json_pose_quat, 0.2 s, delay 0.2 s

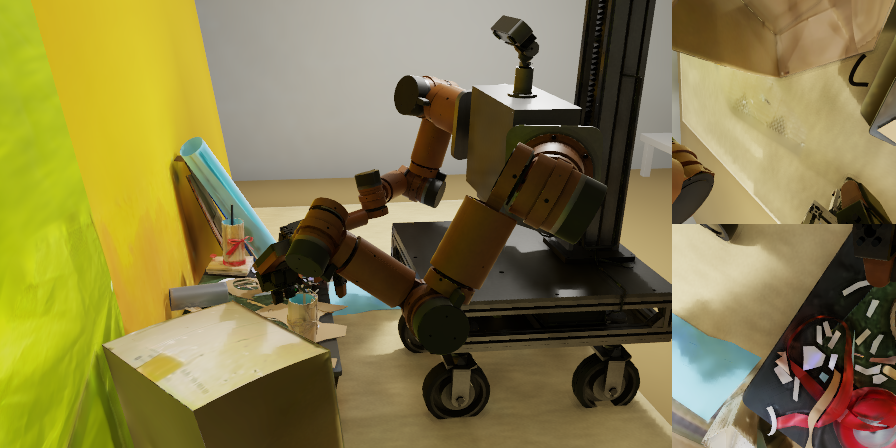R 449 -207 38, 1 5 -100, -99 14 0, 41, tips -95 -76 147, -97 -117 151, -73 -134 149, -38 -90 41, -19 -109 35. L 447 224 184, -51 31 -80, 76 -27 -59, 151, tips -95 46 167, -181 205 114, -158 229 110, -37 91 42, -19 109 34. Camera 561 1713 911, -10 -93 -34, -99 10 0
{"right": {"position": [0.449, -0.207, 0.038], "rotation": [0.021, -0.654, 0.756, 0.017], "gripper": 0.041, "thumb": [-0.095, -0.076, 0.147], "index": [-0.097, -0.117, 0.151], "middle": [-0.073, -0.134, 0.149], "ring": [-0.038, -0.090, 0.041], "little": [-0.019, -0.109, 0.035]}, "left": {"position": [0.447, 0.224, 0.184], "rotation": [0.284, -0.787, -0.532, 0.129], "gripper": 0.151, "thumb": [-0.095, 0.046, 0.167], "index": [-0.181, 0.205, 0.114], "middle": [-0.158, 0.229, 0.110], "ring": [-0.037, 0.091, 0.042], "little": [-0.019, 0.109, 0.034]}}

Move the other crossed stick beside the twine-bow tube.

{"right": {"position": [0.479, -0.182, 0.055], "rotation": [-0.013, -0.641, 0.767, -0.005], "gripper": 0.051, "thumb": [-0.094, -0.073, 0.150], "index": [-0.105, -0.126, 0.153], "middle": [-0.081, -0.145, 0.151], "ring": [-0.037, -0.090, 0.042]}, "left": {"position": [0.447, 0.225, 0.184], "gripper": 0.150, "thumb": [-0.094, 0.047, 0.167], "middle": [-0.158, 0.229, 0.109], "little": [-0.019, 0.110, 0.034]}}
